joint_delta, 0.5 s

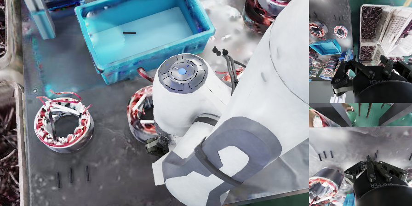R joints 41 1 -2 -166 -1 167 43, 272 -88 37, 1 0 -100, 9 100 0, 3. L joints 1 -63 8 -160 5 126 4, 348 353 394, 47 0 -88, 2 100 1, 88. Camera -1 4 856, 44 -8 -89, -25 -97 -3

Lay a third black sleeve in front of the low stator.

R492549513507522539468497
